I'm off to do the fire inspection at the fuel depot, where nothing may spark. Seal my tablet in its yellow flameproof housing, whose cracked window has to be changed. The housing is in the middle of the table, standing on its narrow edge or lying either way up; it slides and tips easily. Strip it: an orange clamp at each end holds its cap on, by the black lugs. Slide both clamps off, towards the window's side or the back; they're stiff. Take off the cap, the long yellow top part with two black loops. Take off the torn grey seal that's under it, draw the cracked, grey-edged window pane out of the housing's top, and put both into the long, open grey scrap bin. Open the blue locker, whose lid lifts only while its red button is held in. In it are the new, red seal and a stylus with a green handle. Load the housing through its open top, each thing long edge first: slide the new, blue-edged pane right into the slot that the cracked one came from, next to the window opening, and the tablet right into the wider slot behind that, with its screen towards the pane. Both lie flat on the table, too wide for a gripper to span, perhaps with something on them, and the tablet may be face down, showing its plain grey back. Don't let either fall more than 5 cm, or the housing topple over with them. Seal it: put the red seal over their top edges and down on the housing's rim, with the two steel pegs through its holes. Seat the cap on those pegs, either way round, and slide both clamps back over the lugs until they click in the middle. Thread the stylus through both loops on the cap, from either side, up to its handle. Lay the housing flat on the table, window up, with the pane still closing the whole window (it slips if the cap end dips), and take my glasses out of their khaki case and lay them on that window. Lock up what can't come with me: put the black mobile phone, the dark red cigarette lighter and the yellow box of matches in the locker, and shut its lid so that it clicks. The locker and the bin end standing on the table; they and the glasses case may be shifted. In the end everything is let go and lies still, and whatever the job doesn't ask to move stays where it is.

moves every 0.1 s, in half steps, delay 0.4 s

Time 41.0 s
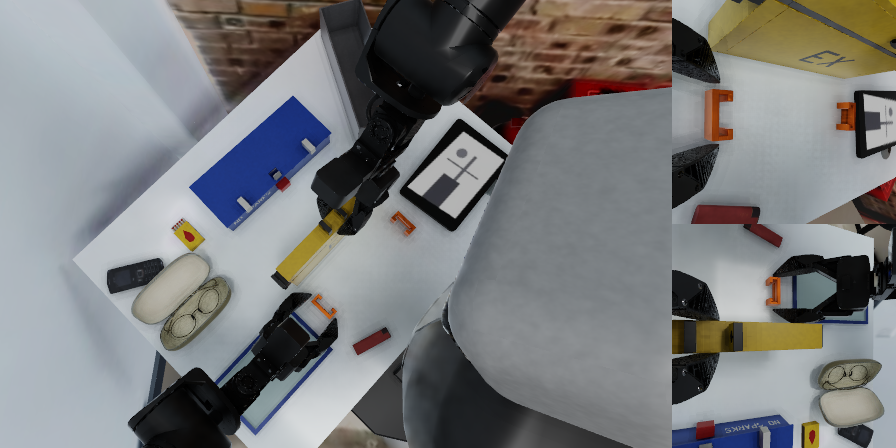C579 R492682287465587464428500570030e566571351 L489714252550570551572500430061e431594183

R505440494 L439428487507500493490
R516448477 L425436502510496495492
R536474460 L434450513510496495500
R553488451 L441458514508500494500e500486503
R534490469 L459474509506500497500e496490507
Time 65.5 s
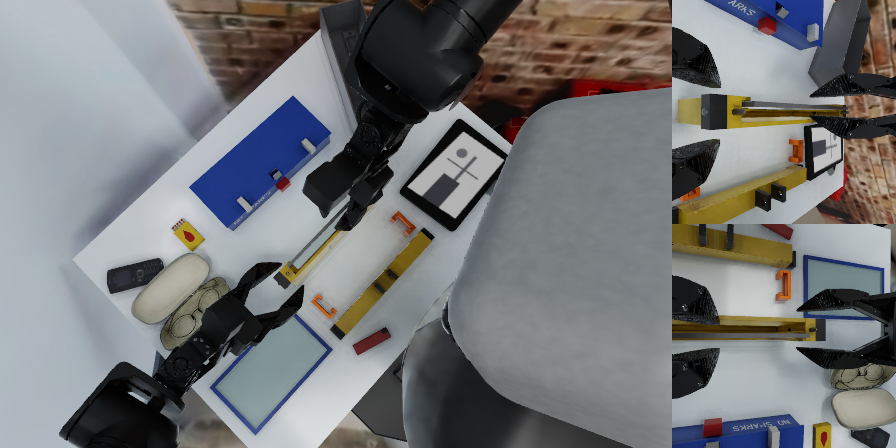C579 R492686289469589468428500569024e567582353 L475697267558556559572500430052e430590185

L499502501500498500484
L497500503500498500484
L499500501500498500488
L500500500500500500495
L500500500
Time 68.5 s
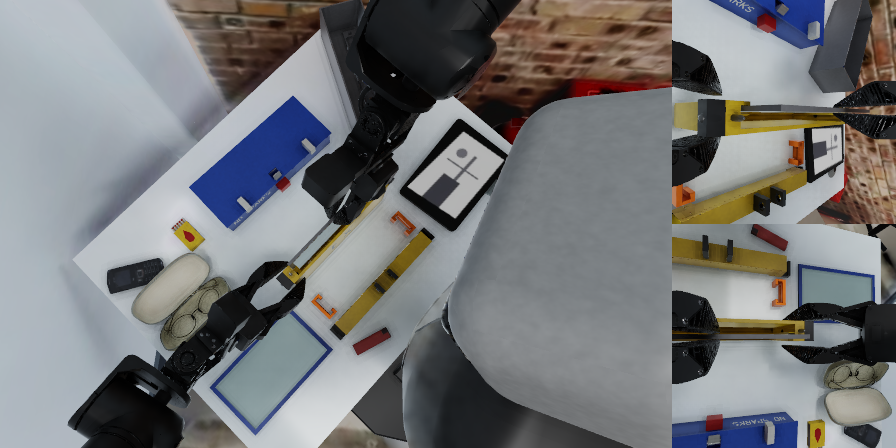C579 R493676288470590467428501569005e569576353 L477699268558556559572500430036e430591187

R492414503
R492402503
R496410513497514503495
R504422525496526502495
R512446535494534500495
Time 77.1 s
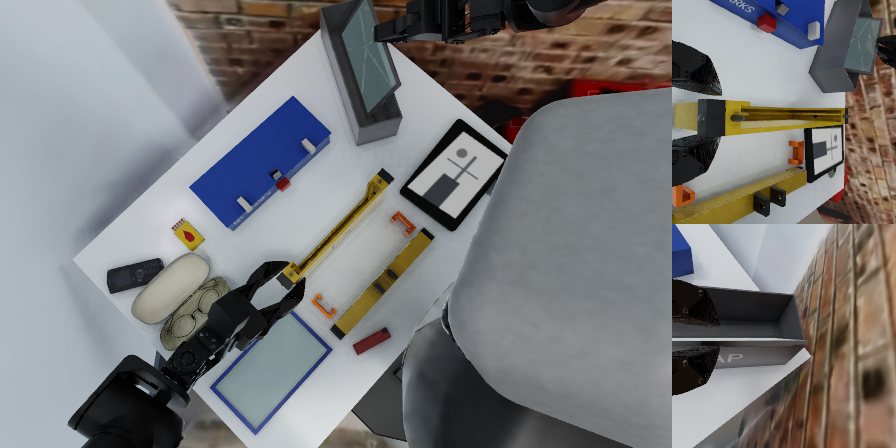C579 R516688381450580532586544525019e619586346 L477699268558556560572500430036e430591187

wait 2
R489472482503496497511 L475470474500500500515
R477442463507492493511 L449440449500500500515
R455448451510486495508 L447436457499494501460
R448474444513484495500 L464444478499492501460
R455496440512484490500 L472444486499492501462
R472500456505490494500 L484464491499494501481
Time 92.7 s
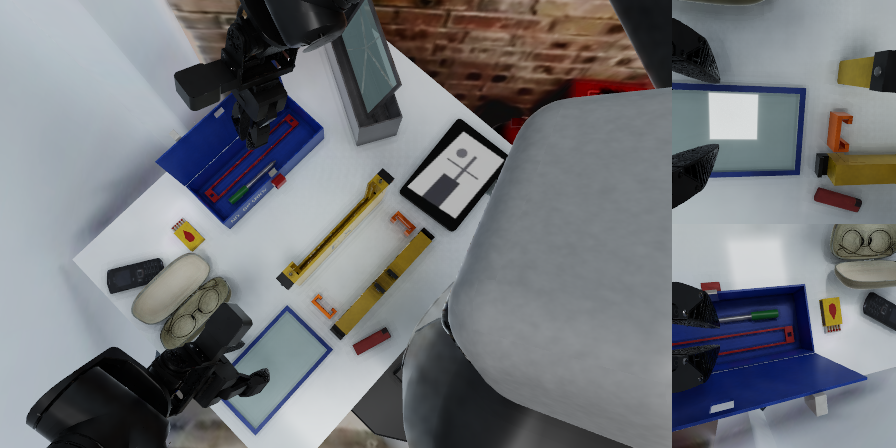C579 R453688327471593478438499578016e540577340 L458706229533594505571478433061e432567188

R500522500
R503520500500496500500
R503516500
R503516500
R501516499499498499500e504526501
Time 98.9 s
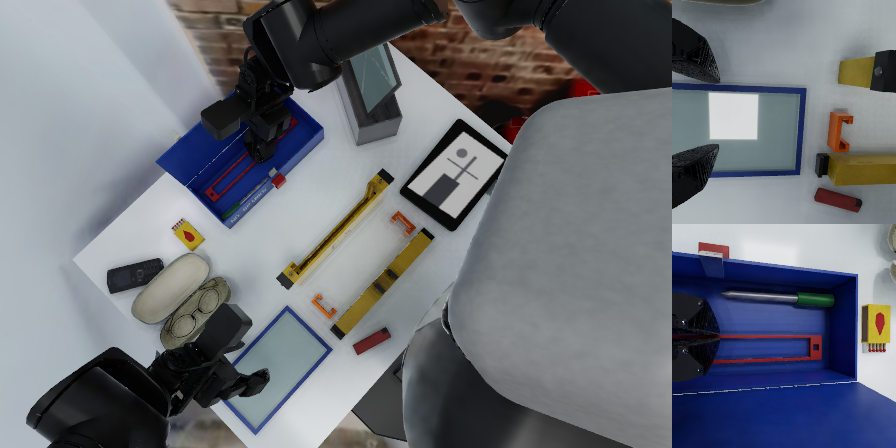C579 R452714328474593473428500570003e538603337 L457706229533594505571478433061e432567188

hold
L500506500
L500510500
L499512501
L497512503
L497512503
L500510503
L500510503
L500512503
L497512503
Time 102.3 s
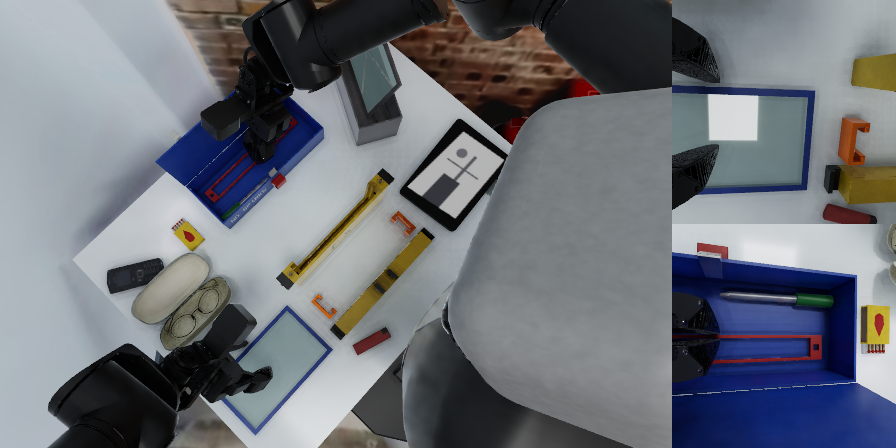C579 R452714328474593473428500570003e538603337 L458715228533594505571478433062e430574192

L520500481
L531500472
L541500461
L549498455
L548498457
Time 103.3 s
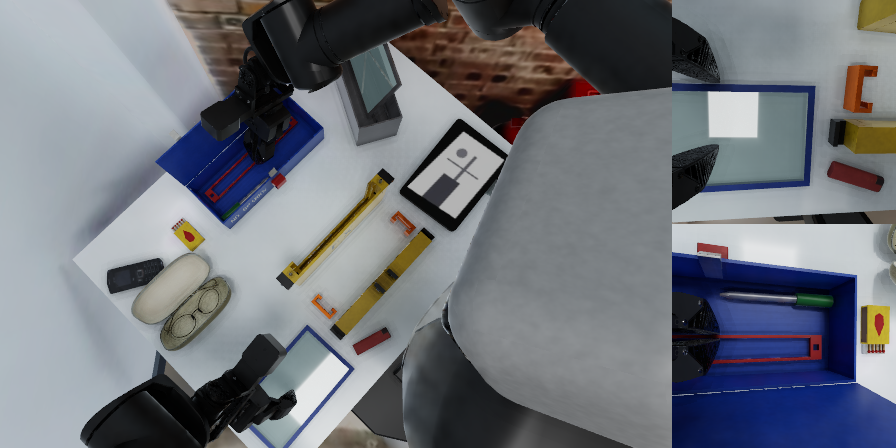C579 R452714328474593473428500570003e538603337 L469715217532594505571479433062e431573187

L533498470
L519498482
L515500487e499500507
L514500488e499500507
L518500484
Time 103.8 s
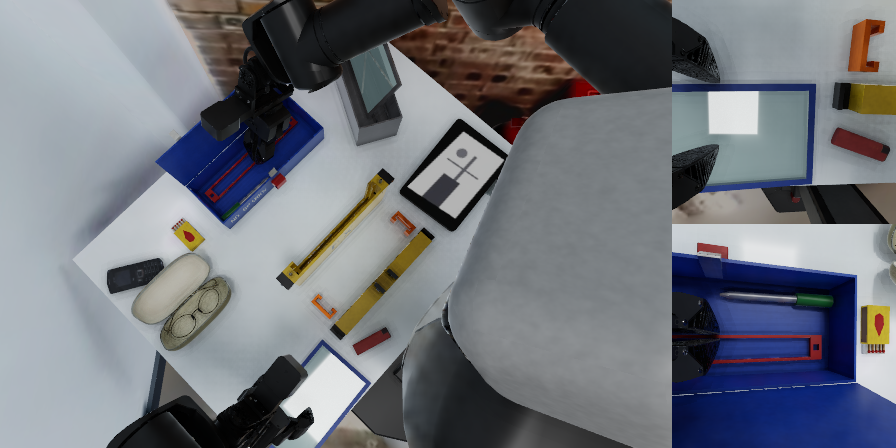C579 R452714328474593473428500570003e538603337 L477715210533594505571479433062e431573184

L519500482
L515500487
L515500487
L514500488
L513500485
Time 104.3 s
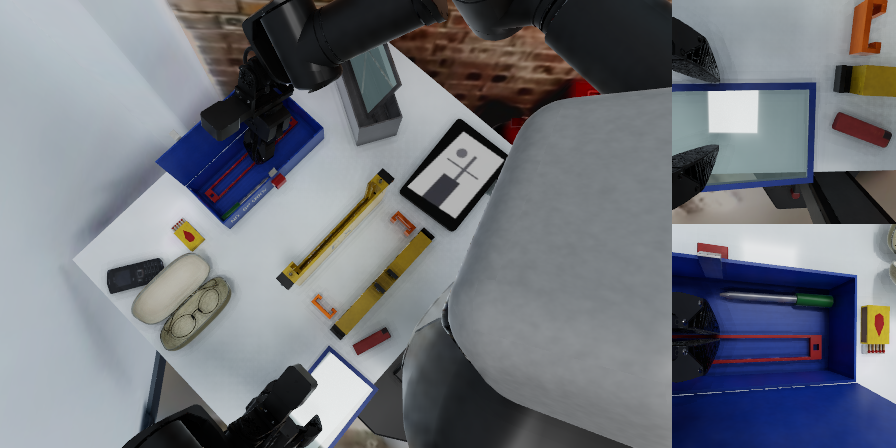C579 R452714328474593473428500570003e538603337 L480715207532594505571479433063e431573185

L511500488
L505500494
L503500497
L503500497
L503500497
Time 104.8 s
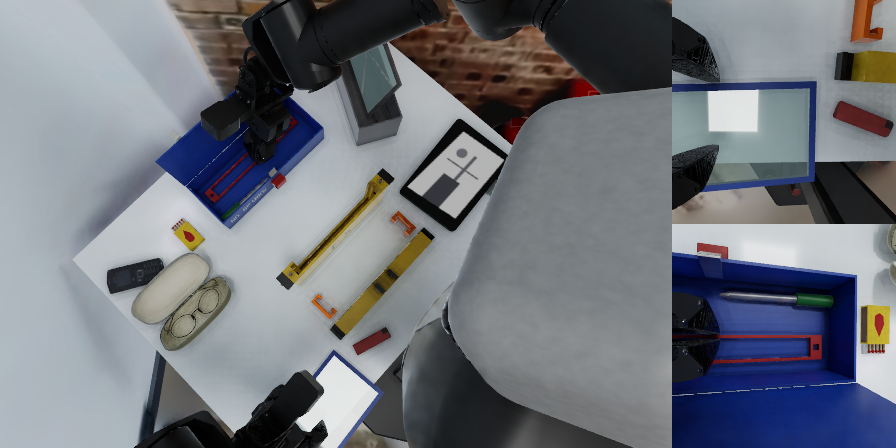C579 R452714328474593473428500570003e538603337 L482715205533594505571479433063e431574184

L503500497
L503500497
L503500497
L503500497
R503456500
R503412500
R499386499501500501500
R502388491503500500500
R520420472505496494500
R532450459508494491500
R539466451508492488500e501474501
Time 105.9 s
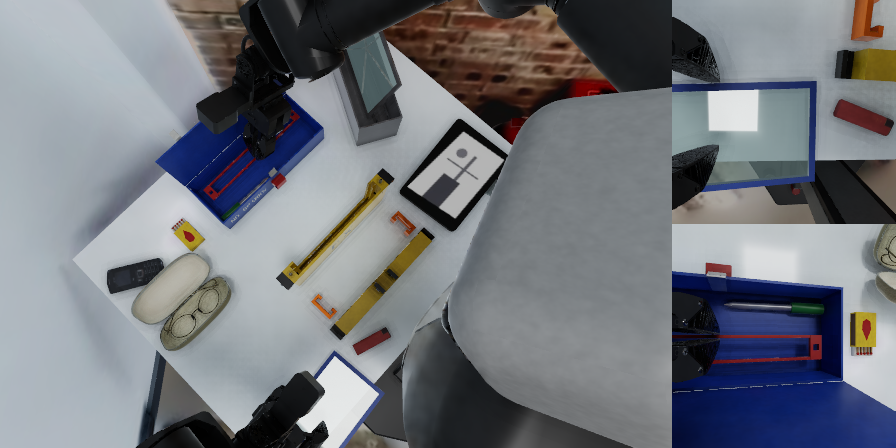C579 R454704327475593473428501570003e540596340 L483715205533594505571479433063e431574184

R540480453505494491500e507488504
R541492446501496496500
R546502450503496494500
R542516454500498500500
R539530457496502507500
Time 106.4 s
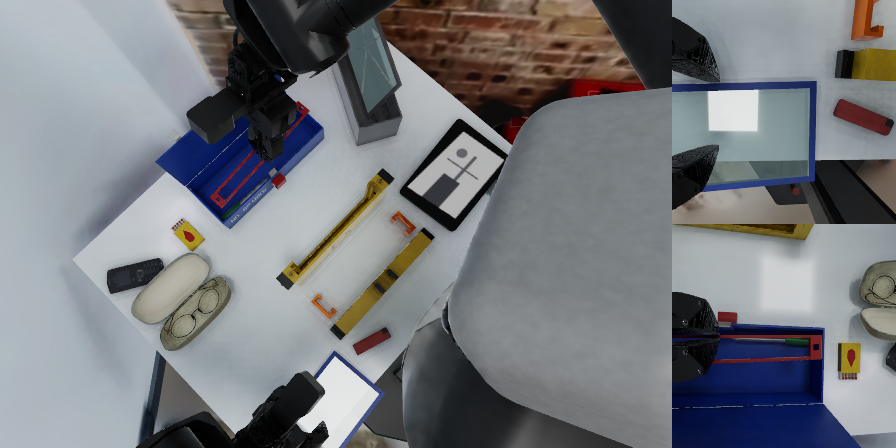C579 R462690319484596478426503568003e543584343 L483715205533594505571479433063e431574184

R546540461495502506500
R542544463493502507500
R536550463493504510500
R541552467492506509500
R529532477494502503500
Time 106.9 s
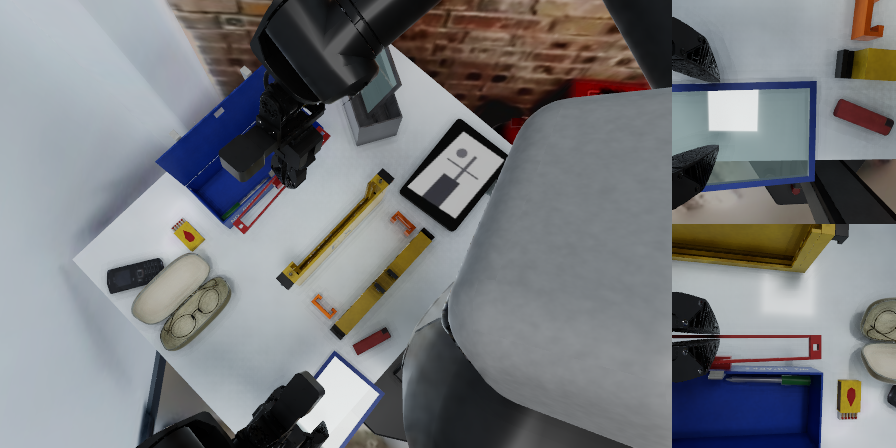C579 R472694308483596478426502567003e548586346 L483715204533594505571479433063e431574184

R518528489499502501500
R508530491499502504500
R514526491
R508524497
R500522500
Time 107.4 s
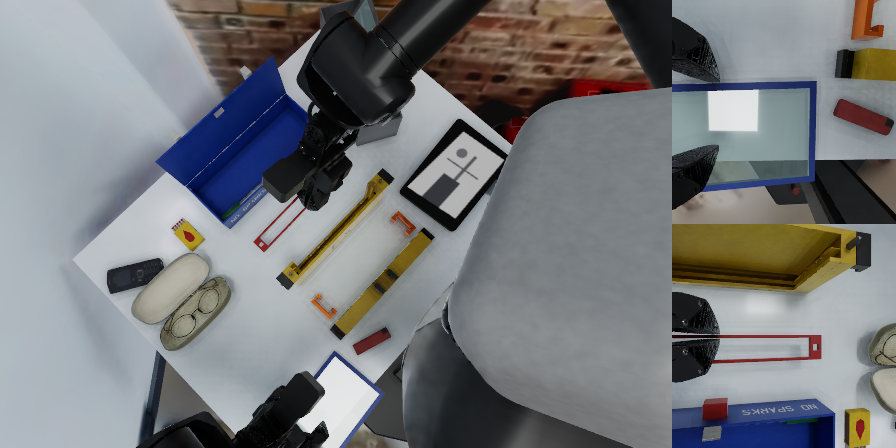C579 R480704301475593474428500569003e555595349 L483715204533594505571479433063e431574184

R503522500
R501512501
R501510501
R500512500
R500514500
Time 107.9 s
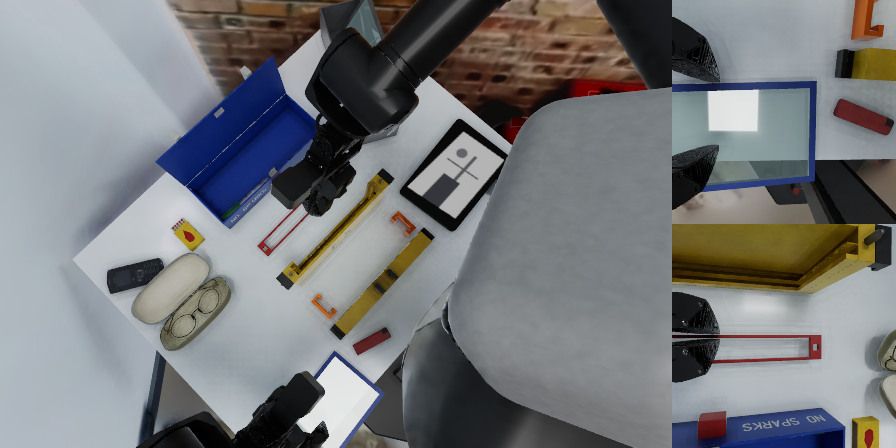C579 R481711299474593474428500569003e556599348 L483715204533594505571479433063e431574184

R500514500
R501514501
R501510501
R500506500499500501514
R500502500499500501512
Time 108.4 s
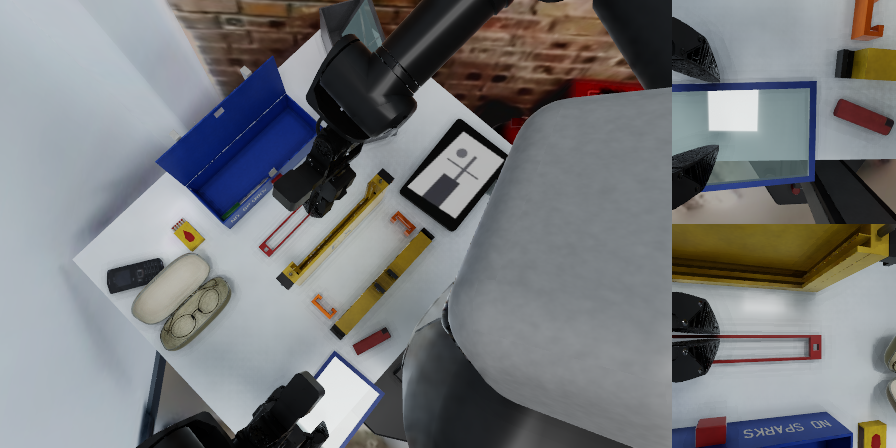C579 R481714299474593474428500570003e556601348 L483715204533594505571479433063e431574184

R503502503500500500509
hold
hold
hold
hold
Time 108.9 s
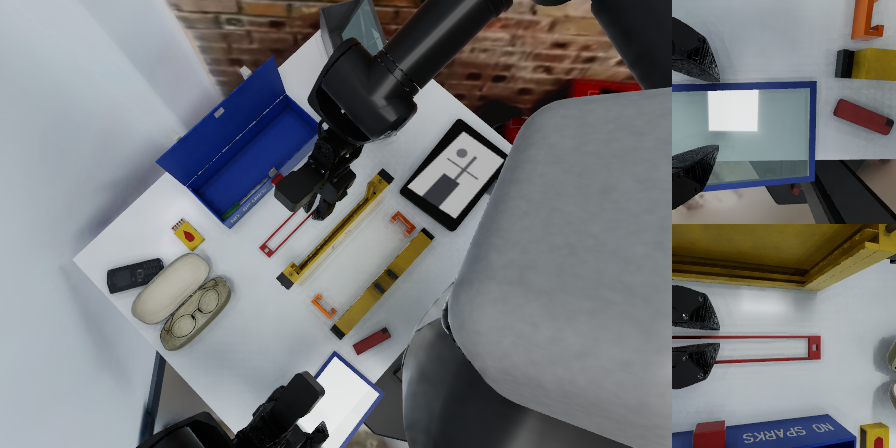C579 R481715299474593473428500569013e556601348 L483715204533594505571479433063e431573184

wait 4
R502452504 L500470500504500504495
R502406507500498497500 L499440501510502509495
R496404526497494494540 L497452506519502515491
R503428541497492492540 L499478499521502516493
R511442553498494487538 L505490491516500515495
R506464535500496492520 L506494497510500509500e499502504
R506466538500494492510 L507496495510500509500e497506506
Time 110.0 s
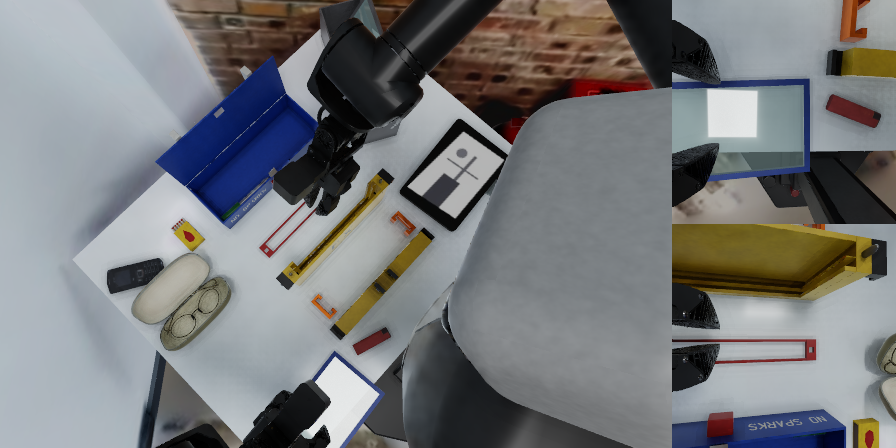C579 R483705300477593471427503568019e558595349 L483708204529595510571486431059e433568183

R523460543495490485500 L504496496516502515500
R514452559498492487500 L511496488518502513500
R506468541498496493500 L511496491512502508500
R520472532497494494500 L509498490510500509500
R541468535495488490500 L508498494516502515500
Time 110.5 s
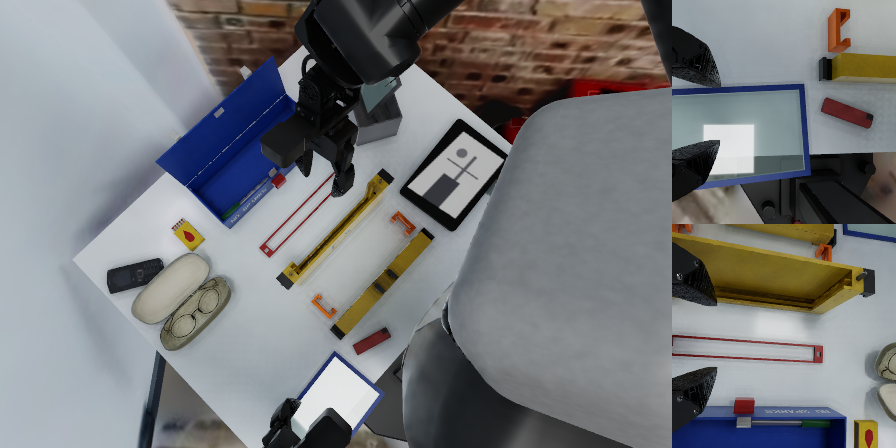C579 R488692309490594466423514562062e560585351 L483706204517596523571505430053e433567181

R547464543495486490500 L515498487518500513500
R525476529498492496500 L511498491510500507500e497528492
R535488518499492499500 L509500487509500508500e499532489
R558488507494486500500 L505500491518502516500
R571488511494486500500 L513502482518500516500
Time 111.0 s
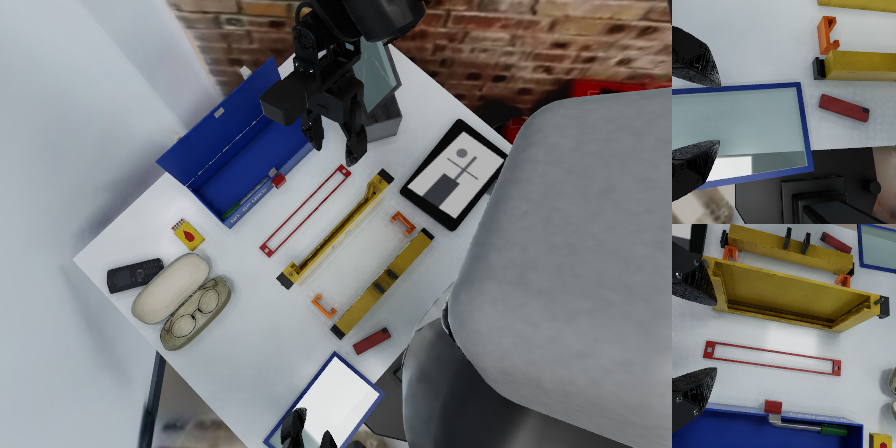C579 R495683318502592462419524553063e564578352 L486705202506593537568523431053e433573176

R544492508497492500500 L509502487509500508500
R543500501497494503500 L508502488510500509500
R561502496496490504500 L505500491518502516500
R573504497496490504500 L513502480516500515500
R545502498497492503500 L508502485510500509500
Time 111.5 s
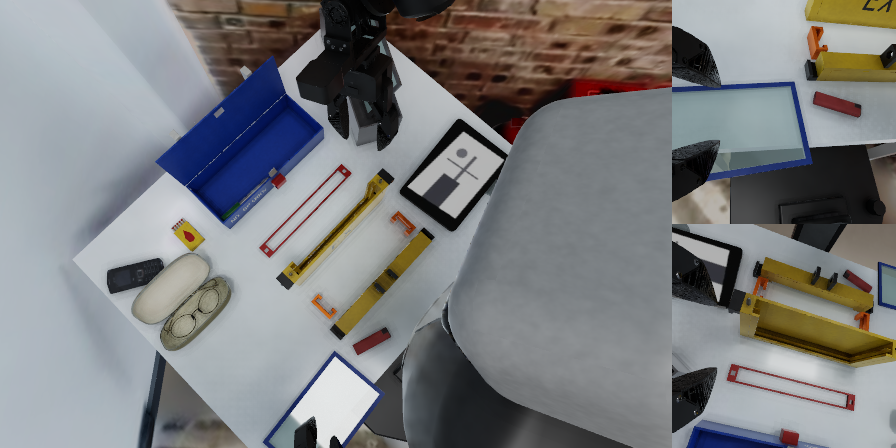C579 R508679323508591459414527544063e575575354 L489704199497588548565538434053e435583168

R545510501499498501500 L506502487512500511500
R557516503501502501500 L505500491518502516500
R569522501 L512502481518500516500e548526438
R544512499501502501500 L505502488512500511500
R538522502503510500500e549518491 L505504486512500511500
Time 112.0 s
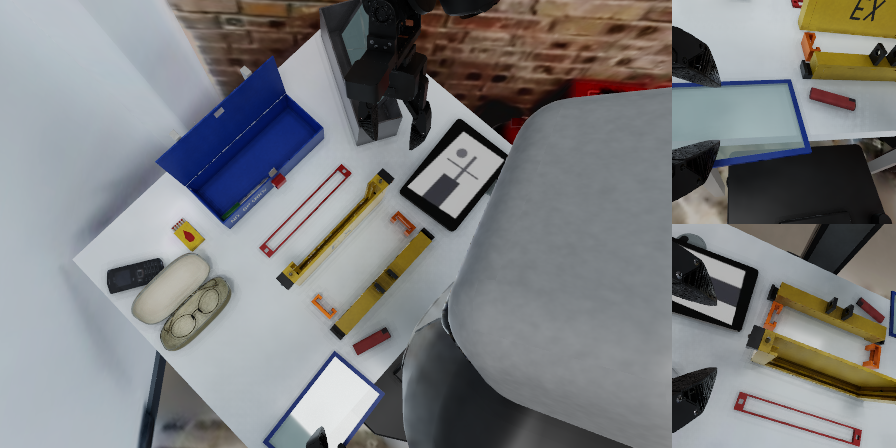C579 R521680322508590458410525537063e589576354 L492704196489580559559553439053e441590157

R546534512506518500500 L505500491518502516500
R557542509507522498500 L509504478516500518500
R556546507508522497500 L508506480519500518500
R550548508508524497500 L509508478518500519500
R544544508506522497500 L506508481516500518500
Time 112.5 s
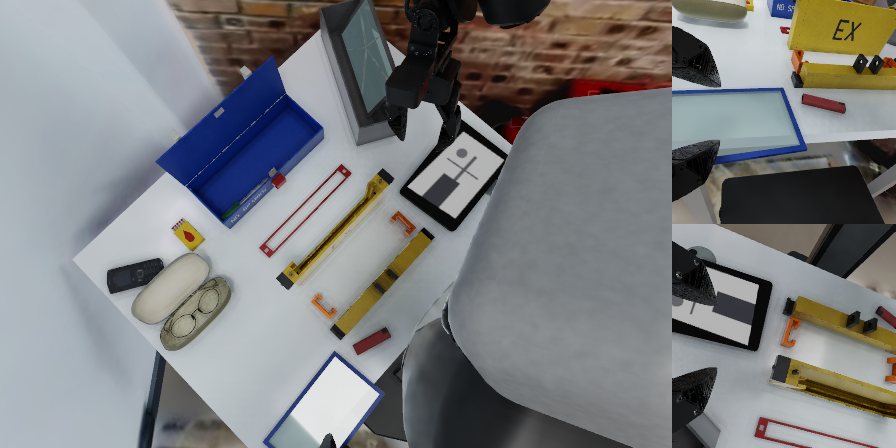C579 R535686324505591460413523543063e602579352 L495703194482569570551568447053e452595144

R531552501503514497500 L508510483519500518500
R517558502501508499500 L506512484521502519500
R514552499501504499500 L506514484516502518500
R508530500 L500510492509500511500
R504510498 L502516491513500512500
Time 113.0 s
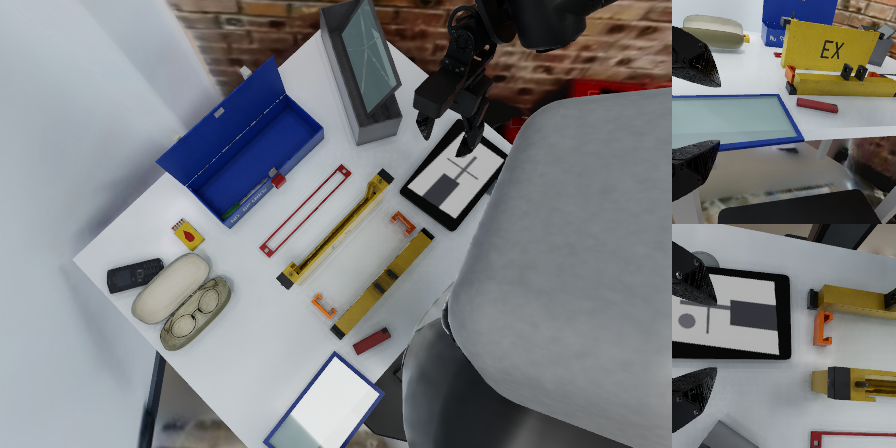C579 R547698327499594466423521561063e614585349 L499704190474552581539583460053e473597129

R500500500 L507518493522502517500
L505524488516502518500
L501522493512502514500
L500516494510500509500
L500514494509500508500
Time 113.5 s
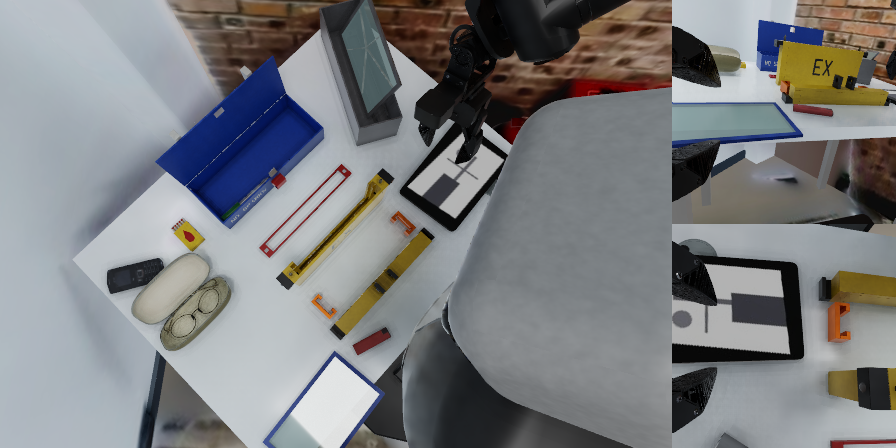C579 R549706327499594467425521563063e612587350 L502706187469535588528592473053e488604126

L500512497509502508500
L500512497507502507500
L500512497507500507500e533524508
L500512497509500508500e537524510
L493510496505500507500
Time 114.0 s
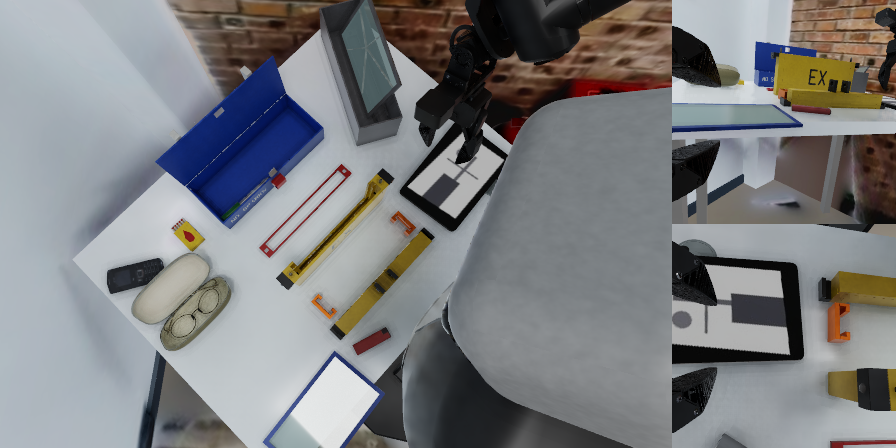C579 R549706327499594467425521563063e612587350 L503710185467523592519597483053e499614127

L490506499
L492500500
L494498500
L494498500
L494500500
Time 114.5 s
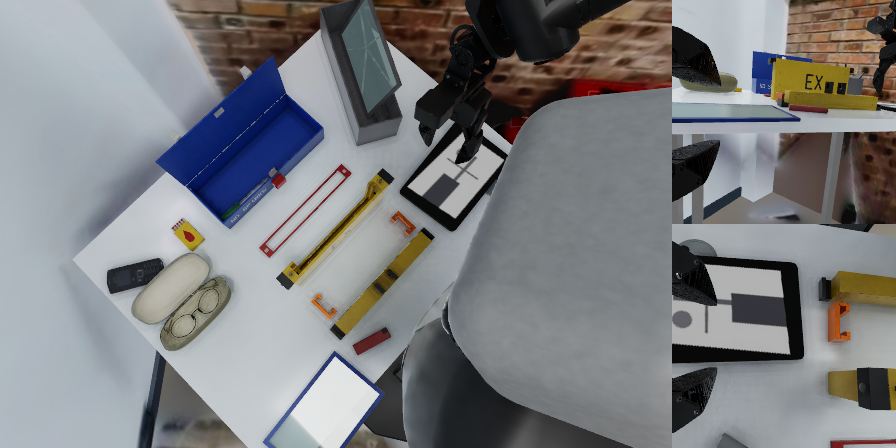C579 R549706327499594467425521563063e612587350 L505713184467517593514598488053e505619129

L494500500
hold
hold
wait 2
R500528500
R500554500
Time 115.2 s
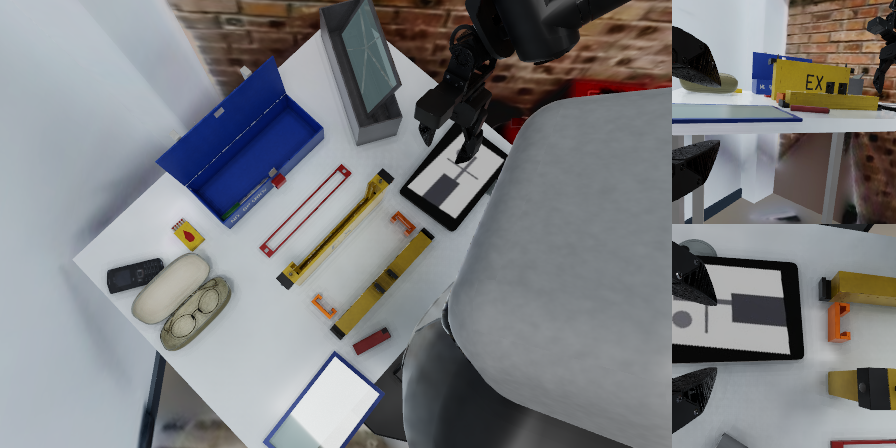C579 R549706327499594467425521563063e612587350 L504713184467516593514598488053e505619129

R507546498
R508528497
R508512491
R515504487
R523502481
R527502479
R538502467
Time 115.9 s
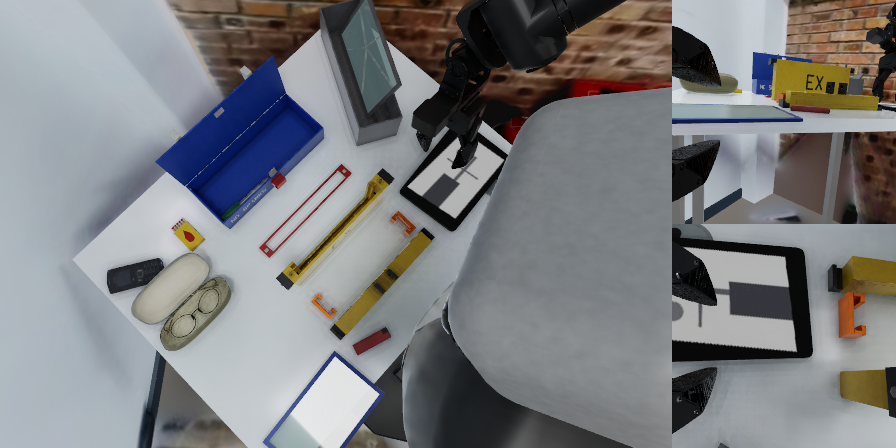C579 R549714327499595467425521563063e608589351 L504713184467516593514598488053e505619129

R546500461
R550500454
R549500455
R528500472
R526500475
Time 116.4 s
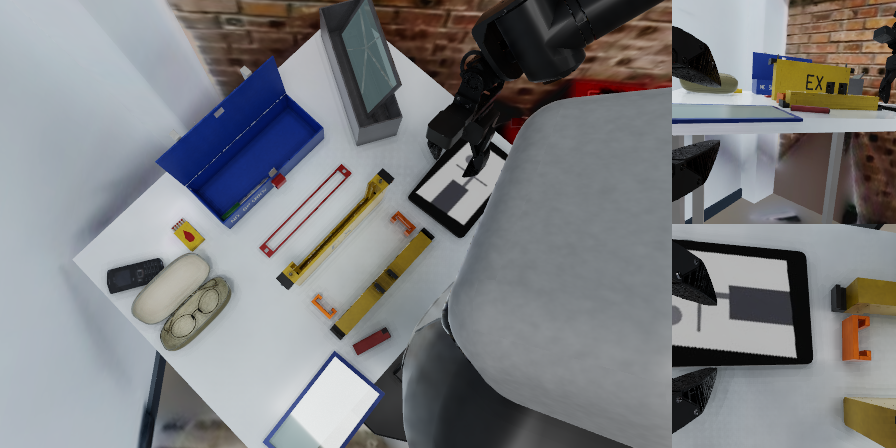C579 R556714322499595468425520563063e614590349 L504713184467516593514598488053e505619129

R529500477
R533502470
R519500482
R516500485
R516500485
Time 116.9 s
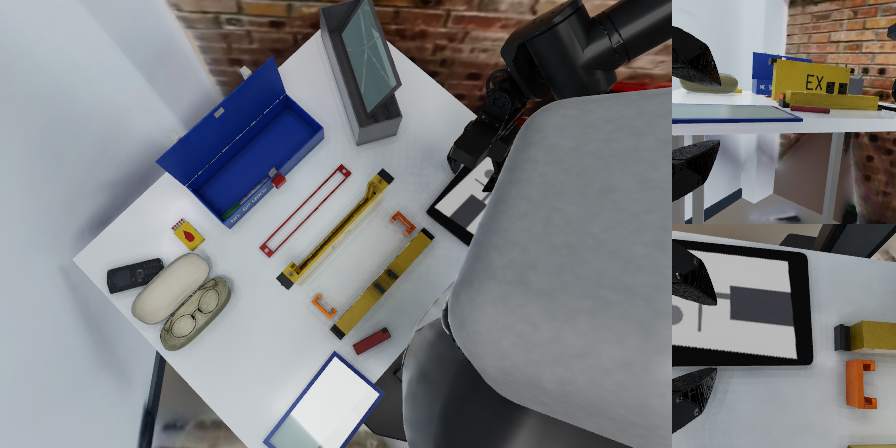C579 R565714314499595468425520563063e624591343 L504713184467516593514598488053e505619129

R518500484
R515502487
R514502488
R514502488
R513502485
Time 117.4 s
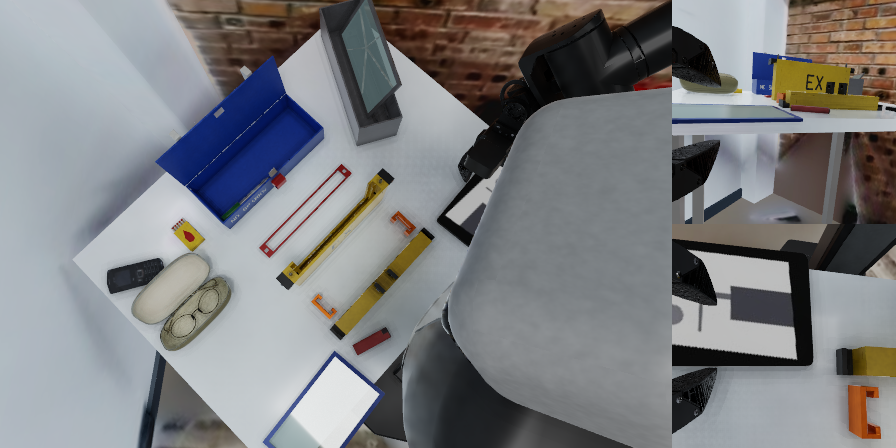C579 R570714310499595468425520563063e630592339 L504713184467516593514598488053e505619129

R513500485
R511500488
R505502494
R504502496
R503502497
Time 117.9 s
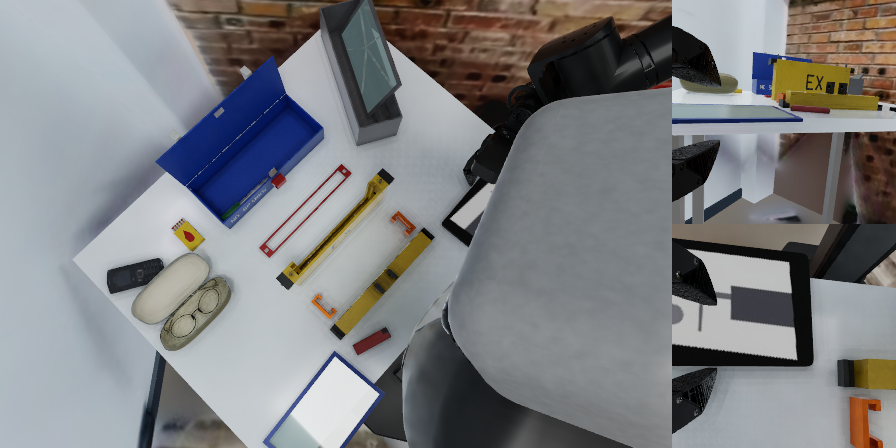C579 R573714308499595468425520563063e633593336 L504713184467516593514598488053e505619129

R504500498
R504500498
hold
hold
hold
L498500514499492501500
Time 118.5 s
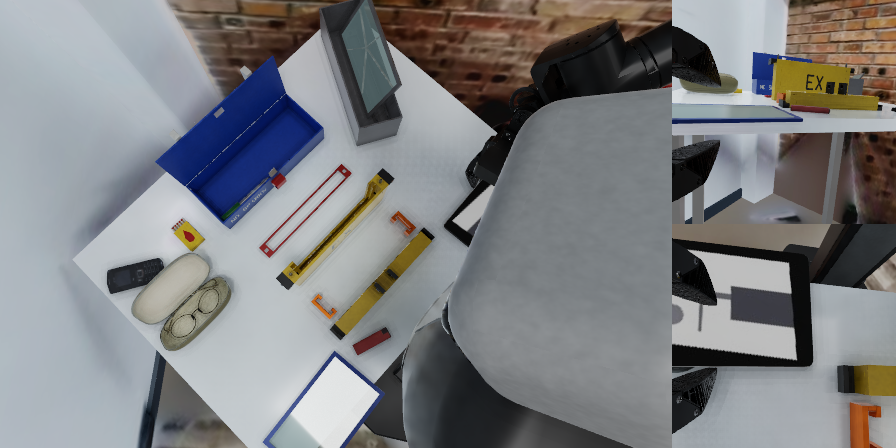C579 R573714307499595467425521563063e635593335 L504713184467516593514598488053e505619129

L496502529499484501500
L487500535501488499500
L479500526
L475500518
L482500516e506494497
L485498516e508492497
L485498511
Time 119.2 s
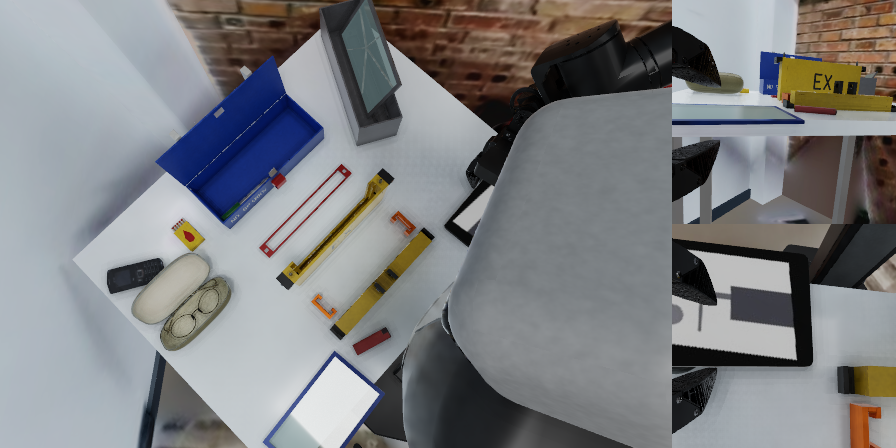C579 R574714307499594467425521563063e635593335 L502713189461516591514598488053e507619129

L491496510
L493498507
L496492504
L497486503
L500490500499498499460
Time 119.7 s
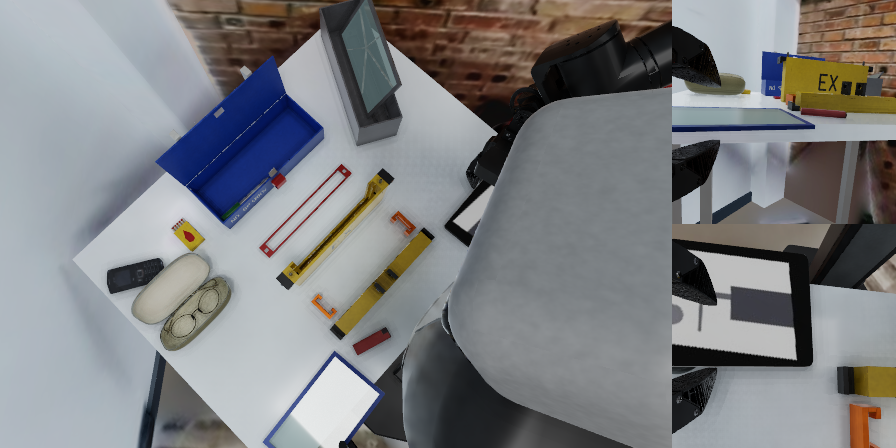C579 R574714307499594467425521563063e635593335 L497713193461516591514598489053e506618129

L500496500499498499460
L499498501500500500460
L499498501501500501474
L499498501500498500487e508498500
L500500500500498500495
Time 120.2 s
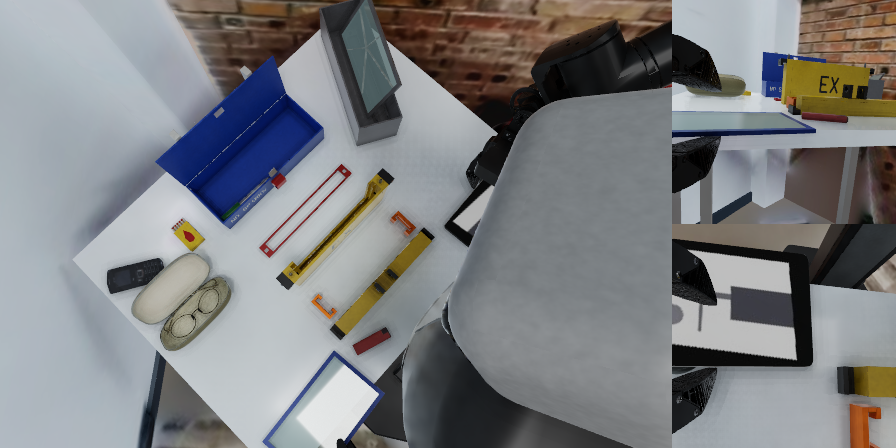C579 R574714307499594467425521563063e635593335 L497711193461517590515598488035e505616128

L501500501500500500495
L500500500500500500495
hold
hold
hold
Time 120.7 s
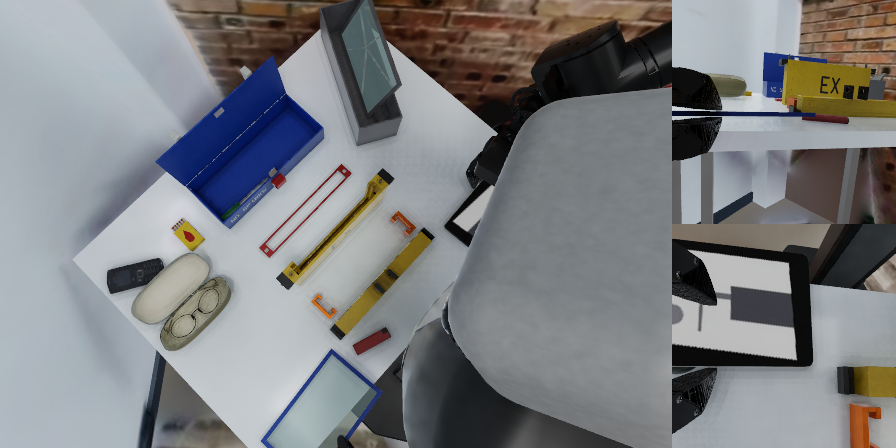C579 R574714307499594467425521563063e635593334 L496711193460517590514598488005e505615128

hold
R482460505496500504495 L499454504
R462420509493502510495 L495406509501502499495
R422416518491506524491 L482394535508508494495
R403428520487506532492 L467406557512510492495
R418448522487506526494 L465422560514510494495
R432462519488506522500 L471440552511510494495
R436466517491506522500e496512502 L474448549510510492495
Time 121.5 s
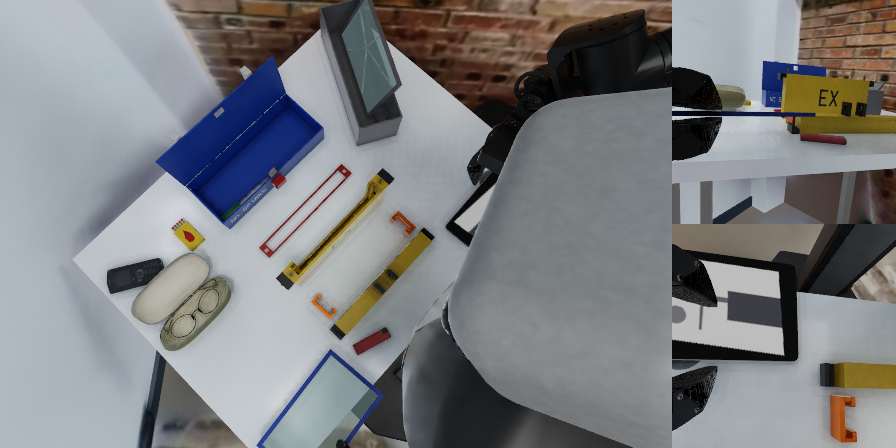C579 R569705307494592462425521562059e641595328 L495700195462517591516598488005e500607125

R459478512495504514500e499510499 L483464533507506495495
R459484509492504515500 L485464535508506497495
R447484508489504517500 L479456541508508494495
R443484513489504517500 L473446551511510494495
R464488507492502512500 L485462535508506497495e462484514
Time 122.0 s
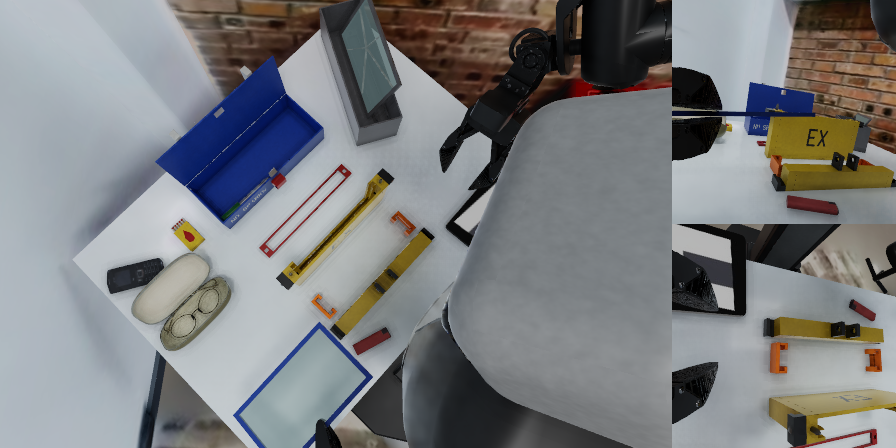C579 R551693310473584453424512564052e642596327 L488683208470511595521598496005e482597126

R464496510494504513500 L486462536507506495495e467482516
R448496510489504517500 L478456542507506493495
R447500511489504517500 L476446556510510492495
R469504510493502510500 L486464536504506496495
R472508504492502509500 L483466536501504496495
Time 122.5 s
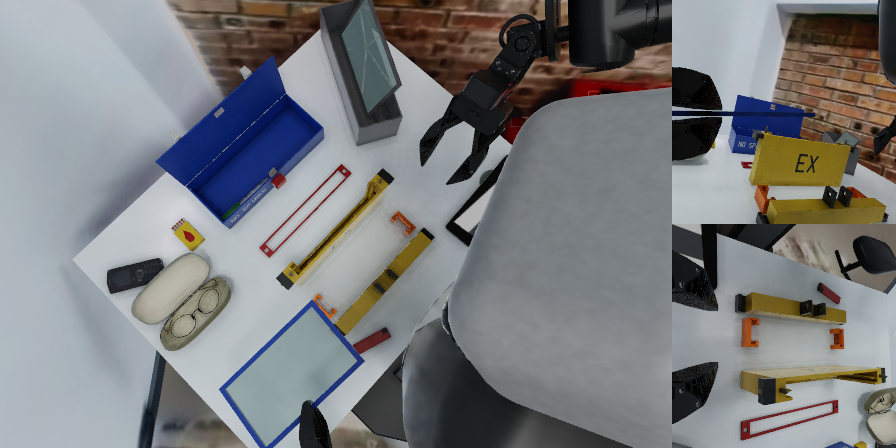C579 R539689311460575447425507566052e637595333 L483674216475506597525597500005e471593130

R452502505489504515500 L482462549500506492495
R451506507488504516500 L475448561501508493495
R471508506492502509500 L482464540
R494510500 L486466542496504496495
L488468554488506489495
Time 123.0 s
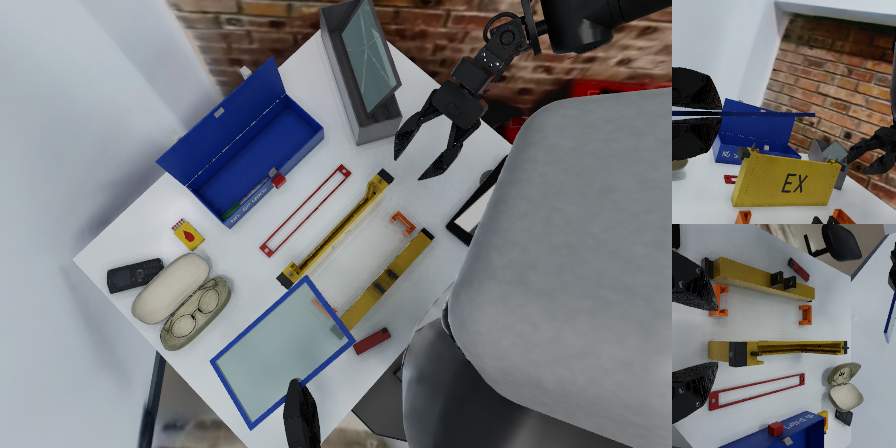C579 R525687313447562443427501569052e623588344 L479666227482506598533595500005e468585131

R497498500 L485452567492506490495
L489464544497504494495
R497498500 L494468546494506495495
L493472558485508489495
L495456571487508491495
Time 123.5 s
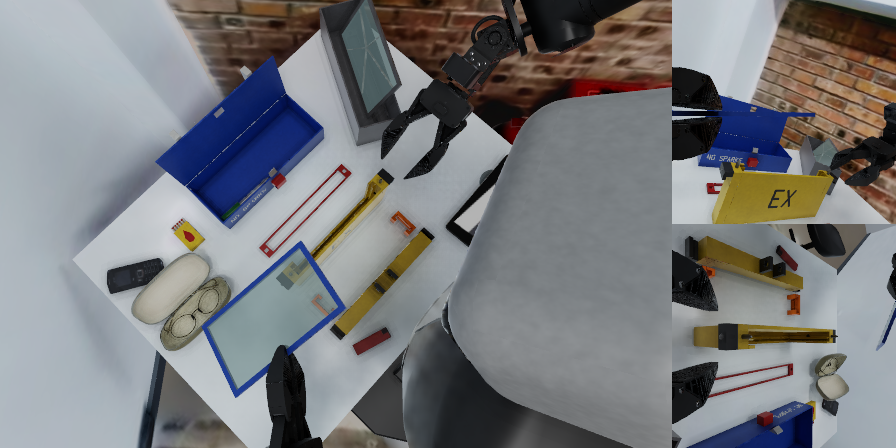C579 R521688314443557441428500569052e613588349 L475658240488515598540591491005e474578129

L497464548494506495495
L497466548494506495495
L494470560485508489495
L495454574487510491495
L500464551494508497495
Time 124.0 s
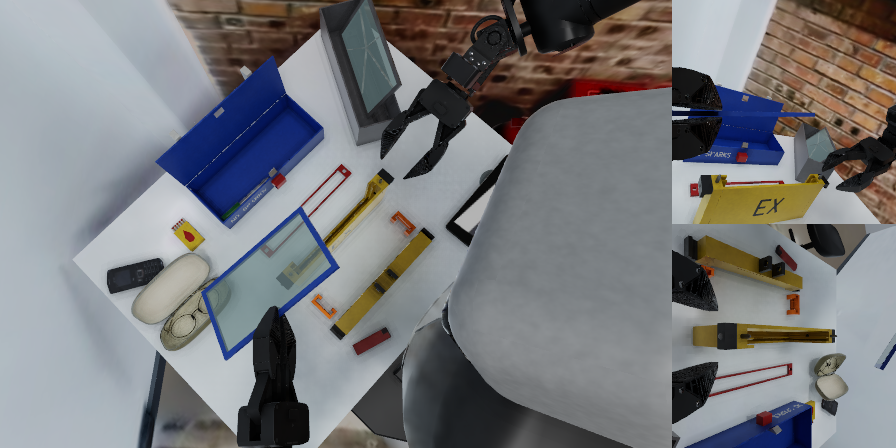C579 R520688314443556440428500569052e613588349 L473652253495527596547586479005e475575128

L505466551490506493495
L507472561478506485495
L511460559487510494495
L518466552484508494495
L521478551473504489495
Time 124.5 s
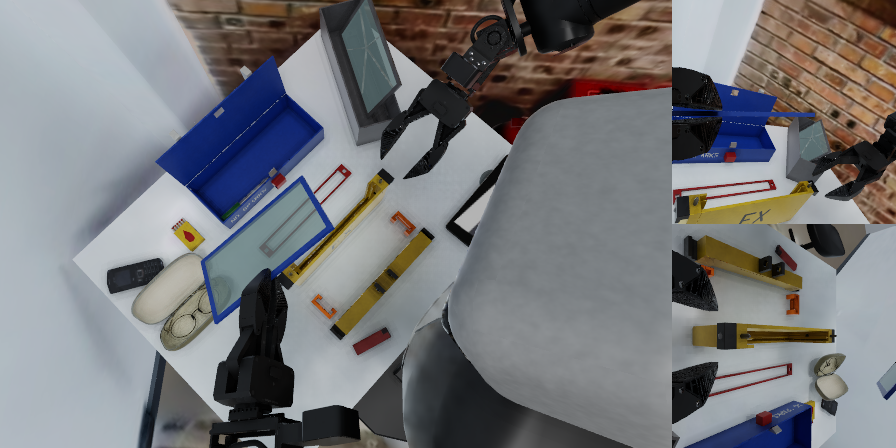C579 R520688314443556440428500569052e613588349 L471647265502540592554577465005e470579131

L532472554473506489495
L535472548473506491495
L533478541471504493495
L529480540473500494495
L530486535471500493495
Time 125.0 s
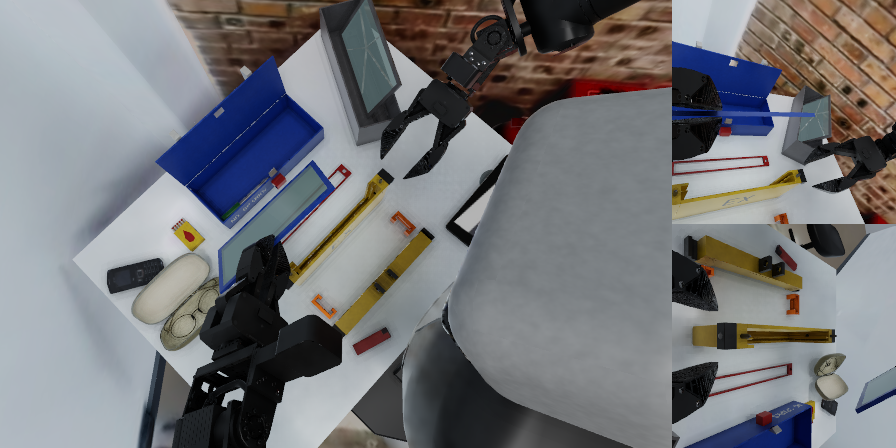C579 R520688314443556440428500569052e613588349 L475645276512561578563556447005e452586144

L533490532470500491495
L531492531468498490495
L533494530468498490495
L531500528470496491495
L528506523473496491495
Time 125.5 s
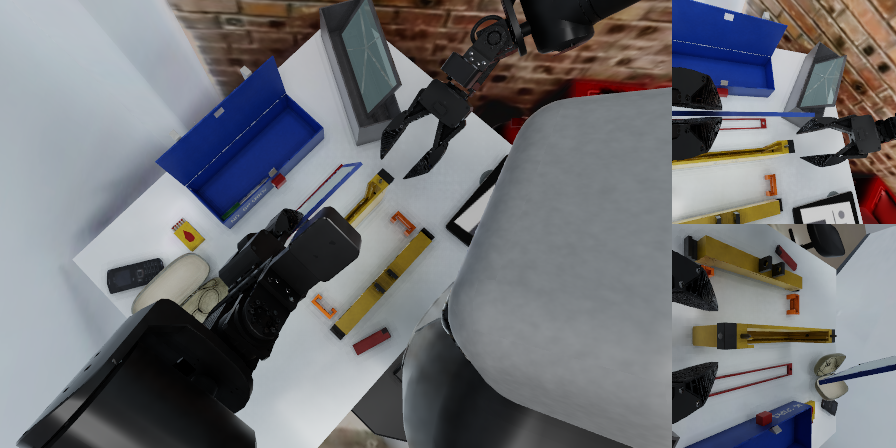C579 R520688314443556440428500569052e613588349 L484644282520581556568529433005e432581180

L518504516481498494495
L508510510491498498495
L504516504496500499495
L504516501
L506514500497500497495
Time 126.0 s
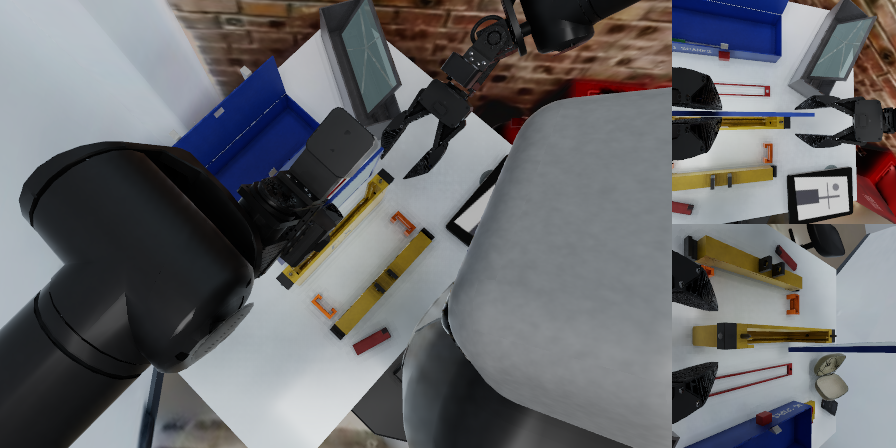C579 R520688314443556440428500569052e613588349 L493645287527591533572504430005e431573207

L504512501
L504512501497500497495e503490506
L506512503e503490506
L501510501
L501504501
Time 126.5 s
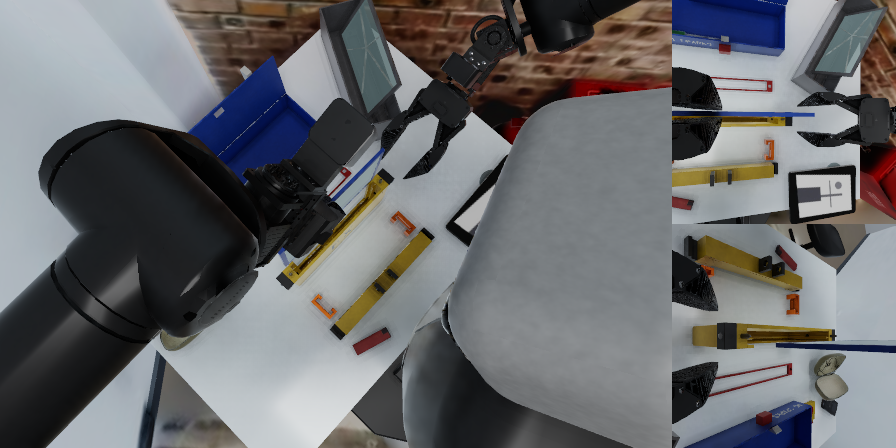C579 R520688314443556440428500569052e613588349 L493648288527591530572501431005e431574211

hold
hold
hold
R488514489 L501512501
R478528477 L500522500
